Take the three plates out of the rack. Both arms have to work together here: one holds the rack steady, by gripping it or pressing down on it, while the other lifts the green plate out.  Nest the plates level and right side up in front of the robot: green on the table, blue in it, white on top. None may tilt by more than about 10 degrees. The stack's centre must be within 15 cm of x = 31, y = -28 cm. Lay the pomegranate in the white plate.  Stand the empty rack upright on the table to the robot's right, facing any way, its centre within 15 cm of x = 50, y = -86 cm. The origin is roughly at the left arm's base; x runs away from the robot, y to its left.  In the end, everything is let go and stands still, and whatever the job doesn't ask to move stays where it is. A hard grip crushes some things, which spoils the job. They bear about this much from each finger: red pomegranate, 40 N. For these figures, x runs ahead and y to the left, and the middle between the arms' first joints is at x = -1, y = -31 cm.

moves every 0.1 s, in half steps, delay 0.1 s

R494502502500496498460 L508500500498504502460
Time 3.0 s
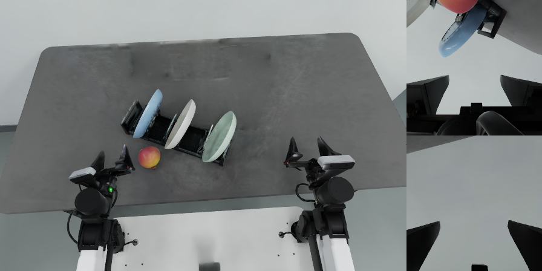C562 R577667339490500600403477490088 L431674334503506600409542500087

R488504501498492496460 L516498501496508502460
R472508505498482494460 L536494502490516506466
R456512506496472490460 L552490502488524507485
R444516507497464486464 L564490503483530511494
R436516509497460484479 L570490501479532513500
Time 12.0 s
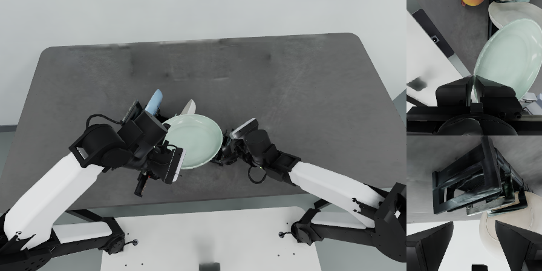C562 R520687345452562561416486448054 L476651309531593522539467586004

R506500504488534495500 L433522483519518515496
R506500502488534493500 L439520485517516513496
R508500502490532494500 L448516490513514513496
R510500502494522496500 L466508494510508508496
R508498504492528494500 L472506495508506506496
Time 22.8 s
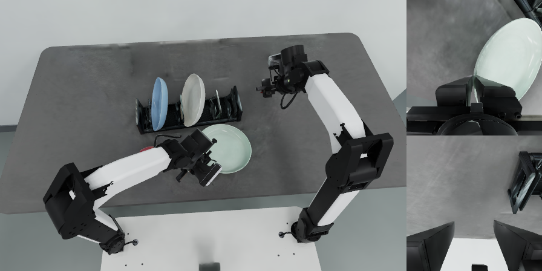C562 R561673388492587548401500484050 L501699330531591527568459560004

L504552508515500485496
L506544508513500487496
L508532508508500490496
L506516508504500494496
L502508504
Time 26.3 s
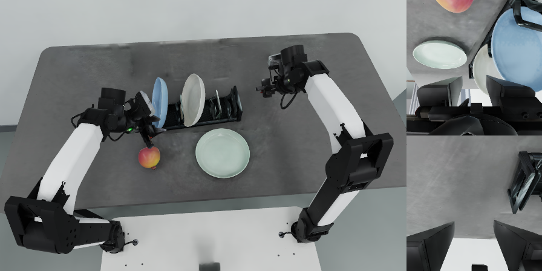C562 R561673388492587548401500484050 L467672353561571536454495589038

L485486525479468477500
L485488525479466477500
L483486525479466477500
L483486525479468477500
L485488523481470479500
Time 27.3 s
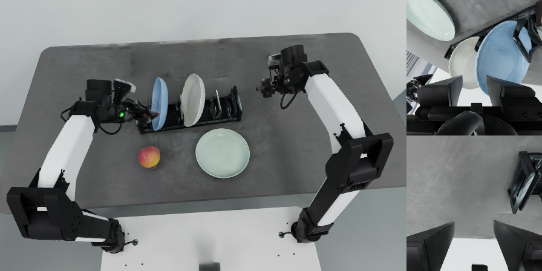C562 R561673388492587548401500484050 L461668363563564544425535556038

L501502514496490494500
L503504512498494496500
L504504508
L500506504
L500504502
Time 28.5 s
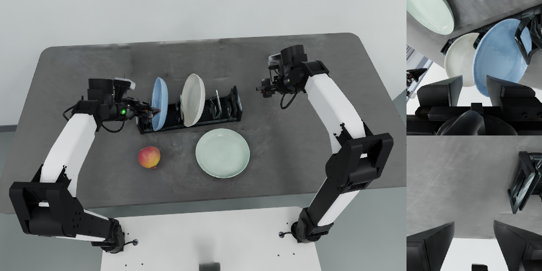C562 R561673388492587548401500484050 L461668366563563546424540551038

hold
L508506502
L516512507
L527522515
L535530524500502500500
L529528523
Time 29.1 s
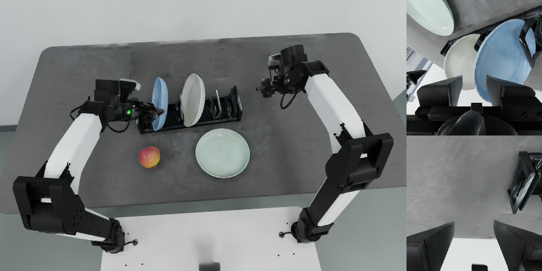C562 R561673388492587548401500484050 L465672367563563545424540551038

L521520519
L510508510502498498461
L504502504500498498461
L500498502500498500475
L500496502500500500494
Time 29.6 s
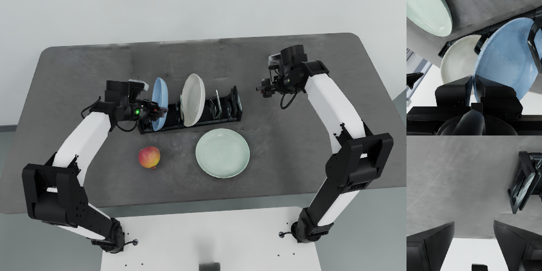C562 R561673388492587548401500484050 L469675370563563545424540551005

L500496502500500500495
L500496500500500500495
L502488500
L506478502
L516454503
L524434503
L528416503
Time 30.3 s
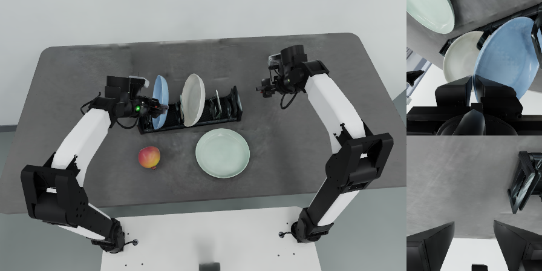C562 R561673388492587548401500484050 L470670371562564545423540550005

L530408501
L532416491502502504495
L535432480500504508495
L538458460499506516495
L541478446499508522495
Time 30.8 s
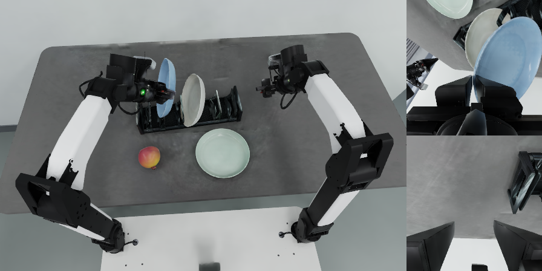C562 R561673388492587548401500484050 L479651369562565544423537553005

L530490449501506520495
L528492449503506520495
L529496445505506524495
L537498436505510526495
L520498461503504518495
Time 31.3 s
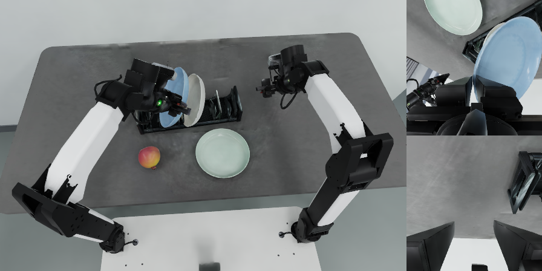C562 R561673388492587548401500484050 L488650355552575540422523559005

L520500465503504518495
L526504455505504522495
L539506440503510526495
L539510444503508526495
L538516450505506528495
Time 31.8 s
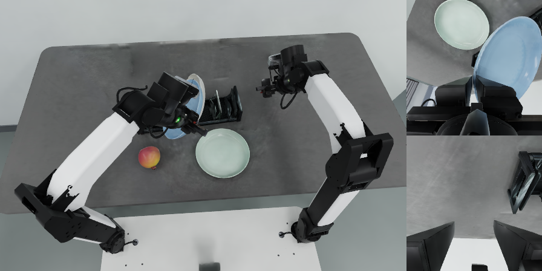C562 R561673388492587548401500484050 L496651342541583537424509565005

L540520450505506528495
L540522452503506528495
L540524454503506528495
L542528456503506528495
L523516473503502518495
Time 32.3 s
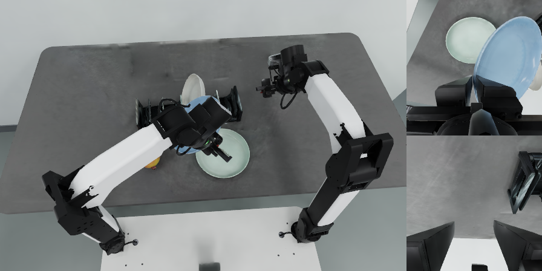C562 R561673388492587548401500484050 L508657329525590535430492571005

L521518477505504518495
L529524473507506524495
L540534466505508526495
L533548475503510528495
L526554491505510530495
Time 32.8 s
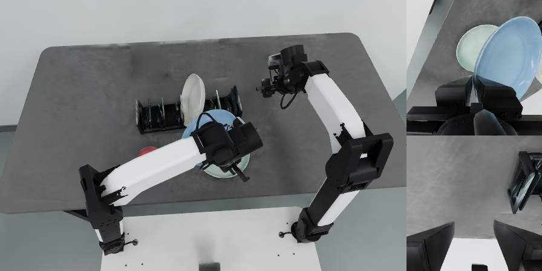C562 R561673388492587548401500484050 L517664321513593534438480576005

L520548499505510528495
L514552507505512526495
L511556517505514524495
L511562521505516524495
L507540516505512516495
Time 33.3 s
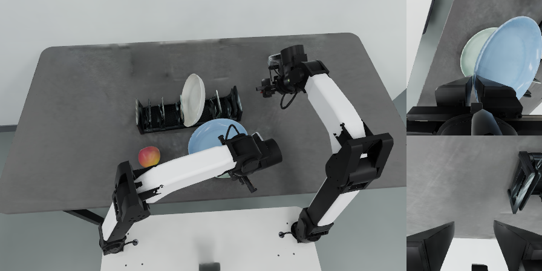C562 R561673388492587548401500484050 L523678320497594534451469581005

L505528514505510514495
L503528514505508514495
L503532512503508514495
L503526512505508512495
L503518512506506510495
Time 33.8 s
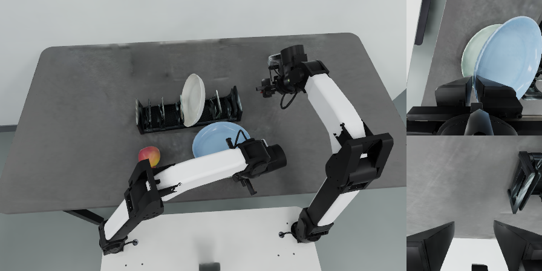C562 R561673388492587548401500484050 L525687322491593534460465584005

L502514510506506508495
L500512508504504508495
L500512508504504508495
L498516508504504510495
L498512510504504508495
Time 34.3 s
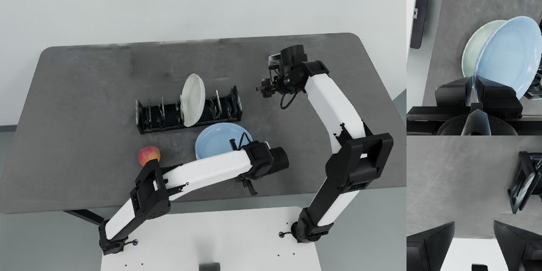C562 R561673388492587548401500484050 L526691323488593535464463586005

L498506508504504506495
L496500508504502504495
L496498508506500504495
L496498508506500504495
L496498506
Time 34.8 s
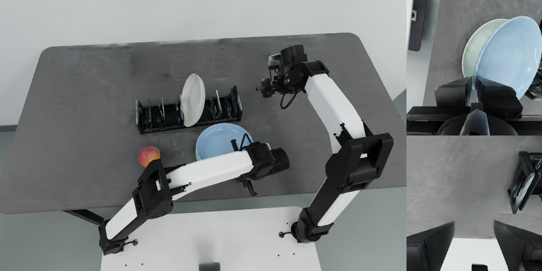C562 R561673388492587548401500484050 L527692323487593536466462586005

L496498506
L496500504
L496500502
hold
hold
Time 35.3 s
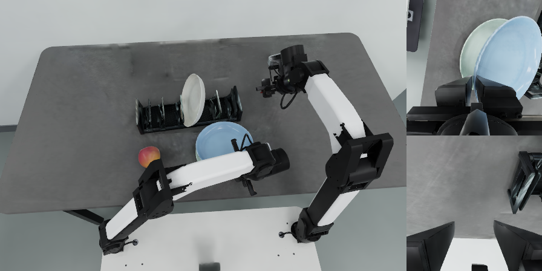C562 R561673388492587548401500484050 L526692324486592537466460585005

hold
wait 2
L498512502504500502495
L496526504510500506495
L496544506516500509495
L498556508522500509495
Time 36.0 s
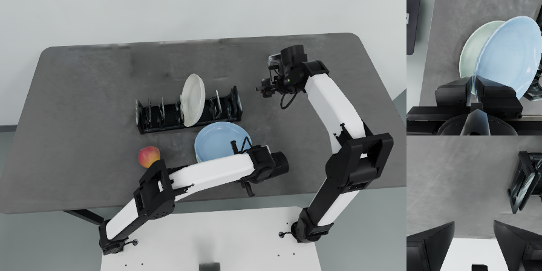C562 R561673388492587548401500484050 L525695324483590541468456584005

L500550508516500507495
L504540506510500502495
L502520506
L502512504
L502504502
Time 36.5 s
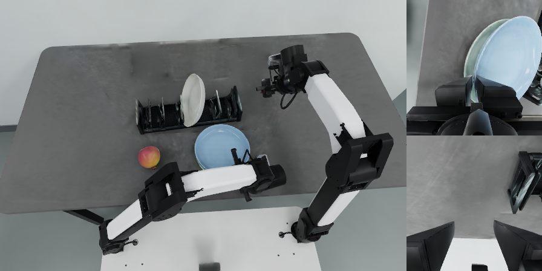C562 R561673388492587548401500484050 L525704325479585548471448580005

hold
L498502500500500500514
L498502502500500500511
L500500500500500498508
L500498500
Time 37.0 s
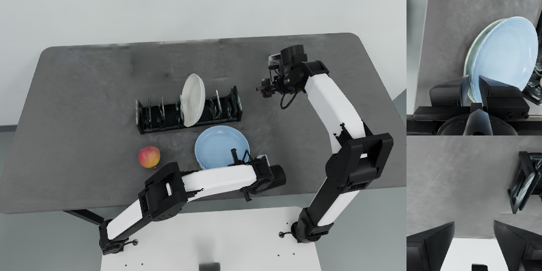C562 R561673388492587548401500484050 L525705325479585549471447580015

L502486494
L504474490
L505460484
L505450480498498496500
L494450494496494490524
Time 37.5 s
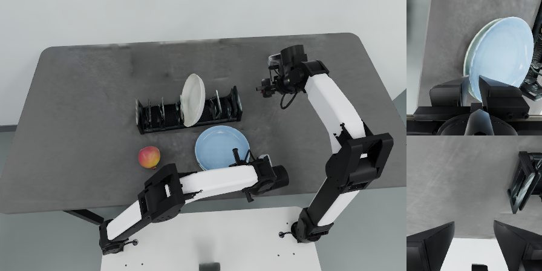C562 R561673388492587548401500484050 L526700324480585549470447579015

L484454505495490482524
L473464525493488472514
L468470541492486466500
L470472551492486460500
L472472551492486460500
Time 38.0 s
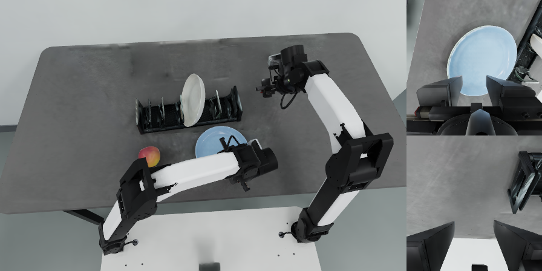C562 R561673388492587548401500484050 L519690329491588546453456576039

L474472549492488458500
L474472549494488458500
L474470551494488458500
L476470551494490458500
L476470551494490458500
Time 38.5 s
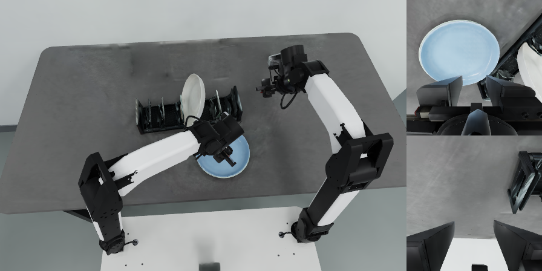C562 R561673388492587548401500484050 L510683342513589543432476570039

L476468551494490456500
L476466551494490456500
L476464551496490456500
L476464551496490456500
L478464549496490458500
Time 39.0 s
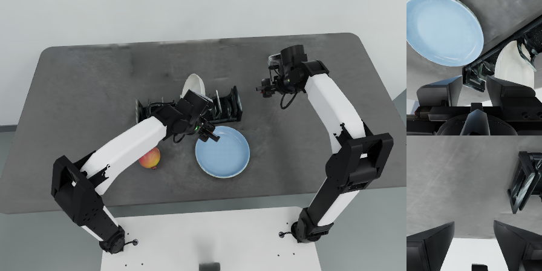C562 R561673388492587548401500484050 L500676356535584543420502560039

L491474532497496470500
L495478526497498474500
L493478524497496474500
L489478528499494476500
L495480520499498480500
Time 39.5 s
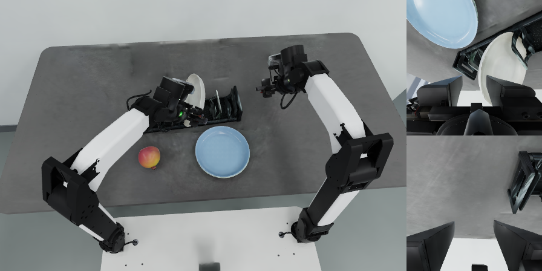C562 R561673388492587548401500484050 L495672364548576544418521553039

L501484518499500482500
L503488516501500484500
L503488518501500484500
L503488516501500486500
L503490512501502488500
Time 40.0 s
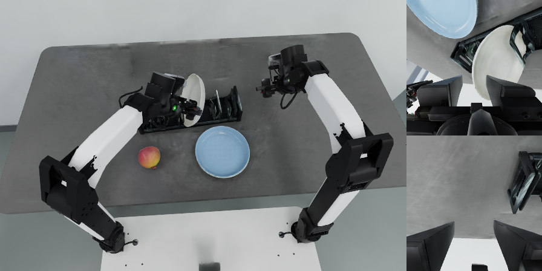C562 R561673388492587548401500484050 L493670368553572545418530549039

L507492512503502488500
L511494515503502488500
L512496509500502492500
L510496502500504494500
L508492500502504496500
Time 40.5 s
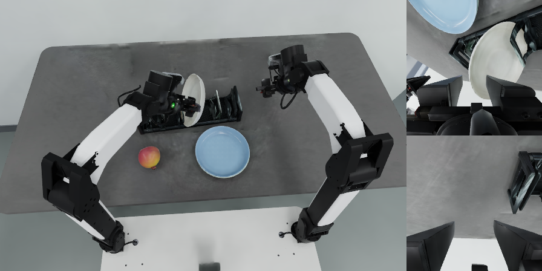C562 R561673388492587548401500484050 L493670371556570545419534548039

L508492500502504496500
L506492500
L508492500502504496500
L506494500
L504494500
hold
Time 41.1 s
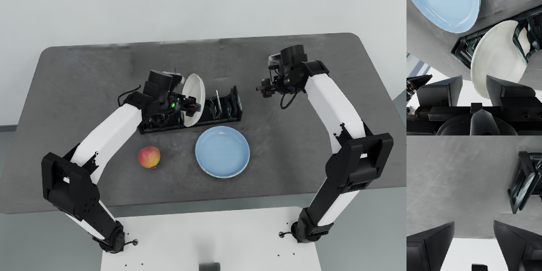C562 R561673388492587548401500484050 L493670371557569545420535549039

hold
hold
L508506504
L516512507
L527526513
L533534522500500500500
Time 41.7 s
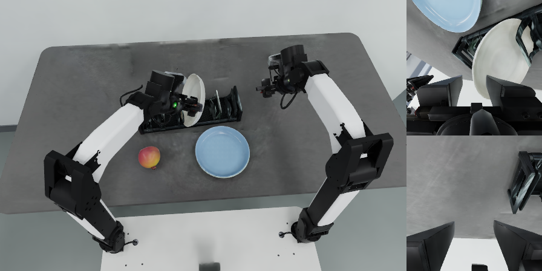C562 R561673388492587548401500484050 L496671372558568545421535550039

L529532521
L521524517
L510510510500498500460
L504504504500498500460
L500502502500498500475
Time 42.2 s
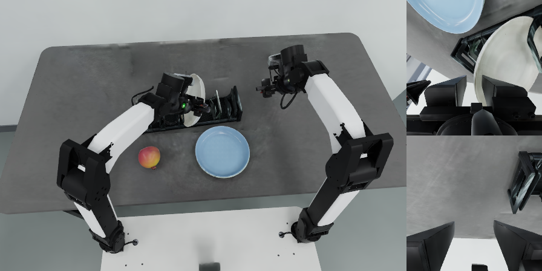C562 R561673388492587548401500484050 L501676375558568544421535551015

L500502500498498500494
L500502500500500500495
L500502500500500500495
L504494500
L508484500
L516462503
L526440503
L536414504
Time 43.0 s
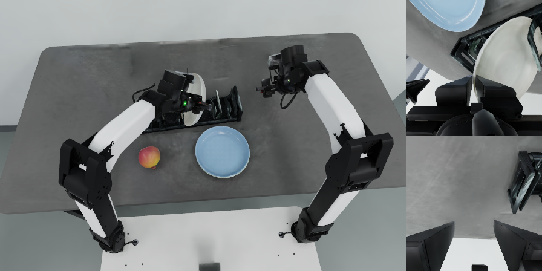C562 R561673388492587548401500484050 L502673376557569544420535549005

L536414504
L532430495498500504495
L527442489496502508495
L519470473497506518495
L516490461499508524495
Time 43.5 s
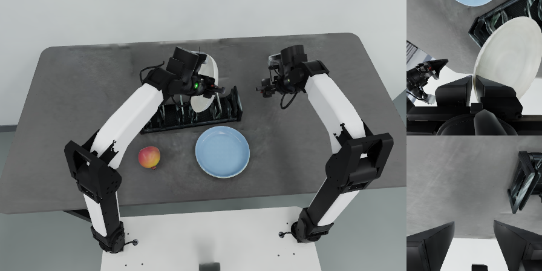C562 R561673388492587548401500484050 L511654376558568544422533552005

L513516445500512534495
L509530438502516538495
L505536434502518540495
L503532436504518540495
L503532436504518540495
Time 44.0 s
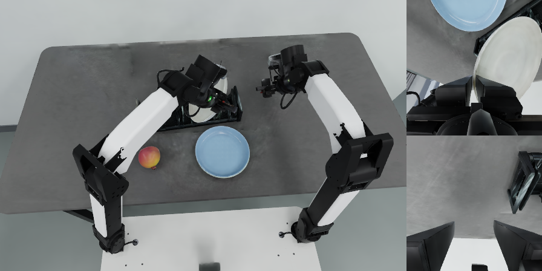C562 R561673388492587548401500484050 L515658362544581538423513562005

L503532436504518540495
L503534436504518542495
L503536438504516542495
L505542442504516540495
L504546446504516540495
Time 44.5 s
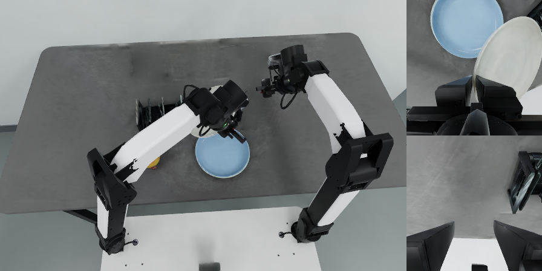C562 R561673388492587548401500484050 L518666346524591534433490574005

L499532468505510528495
L501536470505510526495
L506544466505512528495
L503546468503512528495
L504546466503512528495
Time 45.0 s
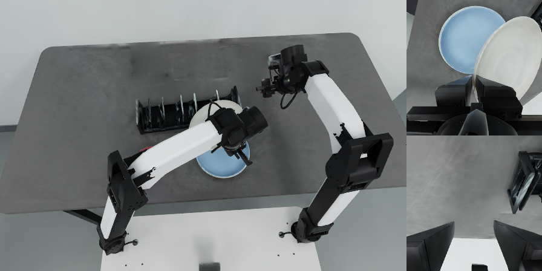C562 R561673388492587548401500484050 L522675336508594534446476580005

L501540472505510528495
L503540470505510528495
L499524482503506520495
L494516490505504516495
L494514492505502516495
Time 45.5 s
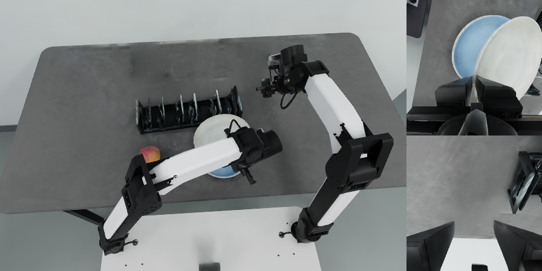C562 R561673388492587548401500484050 L525684329496594534457468584005

L497518488505504516495
L495516488503504514495
L492510494503502512495
L492508498503502512495
L492508496503502512495
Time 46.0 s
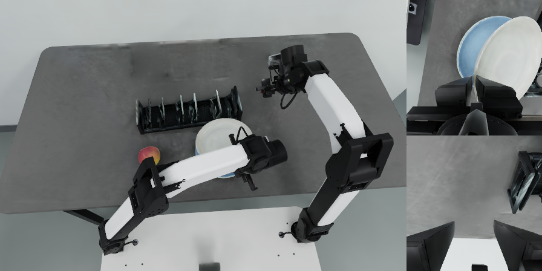C562 R561673388492587548401500484050 L526688326491593535463464586005

L492508496504502510495
L492510494503502512495
L492506498504500510495
L490502502504500508495
L488496503504500506495
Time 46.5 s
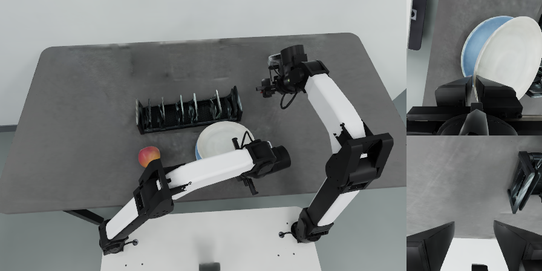C562 R561673388492587548401500484050 L527690324488593535466463586005

L490496506506498504495
L488496505504498504495
L488496505504500504495
L492496504
L494496502
L496498502
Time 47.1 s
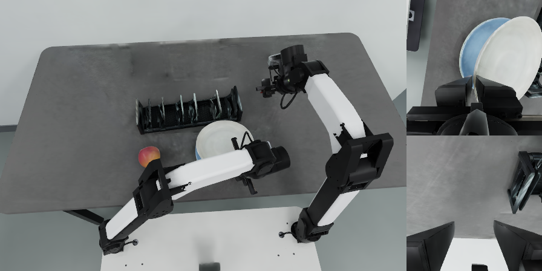C562 R561673388492587548401500484050 L526690324487592537466461586005

hold
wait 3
L500514500508500504495
L498526498514500507495
L502548496524500509495
L506560498530498511495
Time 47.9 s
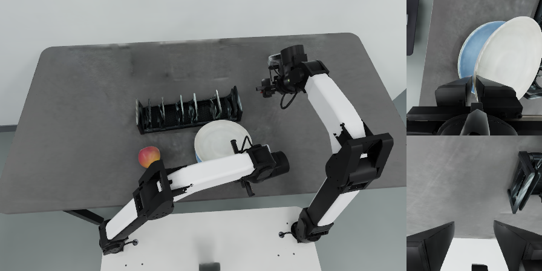C562 R561673388492587548401500484050 L525693324482589542469455584005

L506556502524498507495
L504550502516498503495
L504528504508498498495
L506516504
L504508502
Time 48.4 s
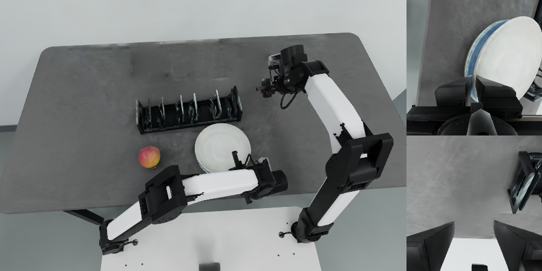C562 R561673388492587548401500484050 L525703324479582553471443577005

L502508500
L502508500502500500514
L502504502502500500511
L502502500500500500508
L502500498
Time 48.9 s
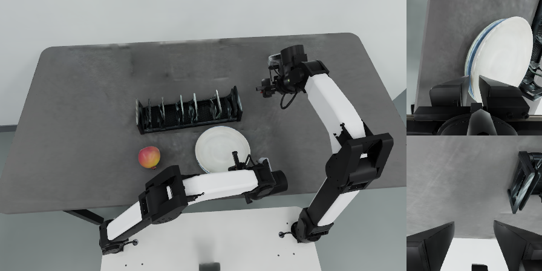C562 R561673388492587548401500484050 L525704324479582554471442576015

L504488492
L507476486
L497464480498498500500
L487456477496496498500
R488504499 L461460488490492494540
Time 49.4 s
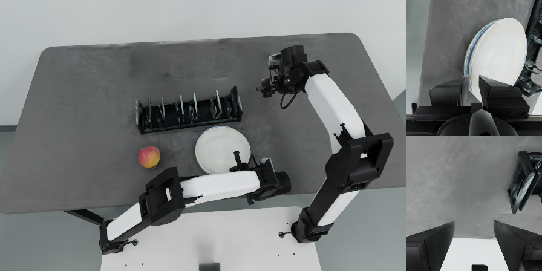C562 R561673388492587548401500484050 L526698322479582554471442576015

R478506497502500500500 L440470497487490487540
R478506497 L450488500486490489540
R468506499504502500486 L454496506486492489539
R456508498506502500486 L446502506487492487527
R442510495506502502492 L433498511485490485511
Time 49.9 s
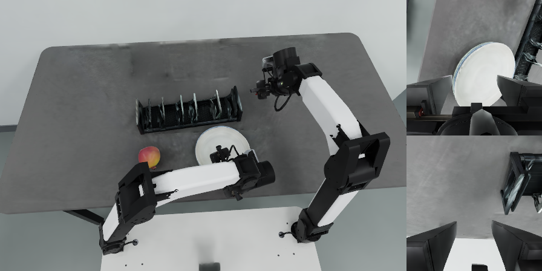C562 R554674387491587549401500483041 L512692323480586547462449577081

R462506498 L458498508489494487500
R456508498506504500500 L460500506487494487500
R444516497506504500500 L448500508487494485500
R426520495 L433496513485490485500
R452514498504504500500 L460496508489494487500
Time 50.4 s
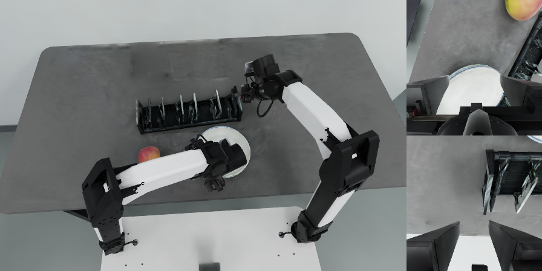C562 R541676386490585552402500482037 L497691326484591538451459577086

R454512498506504500500 L462500504487496487500
R444514499508504500500 L450500508487494485500
R426520495506502500500 L433494513485492483500
R450516496 L460496508489496487500
R454510500504506502500 L462498506489496487500
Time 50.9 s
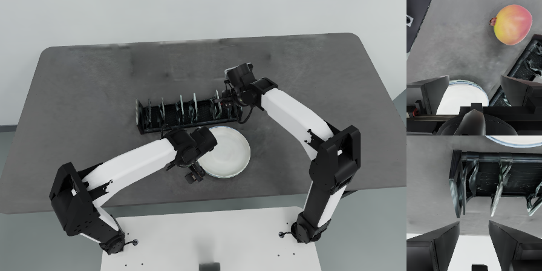C562 R526680384490583555402500482037 L482689330489595530442469575086

R444510501506506502500 L450500506487494485500
R426518495508504500500 L435494513487492483500
R450514496 L462496508489498487500
R454512500506504500500 L462498506489498487500
R446512502506504500500 L450496506487496483500
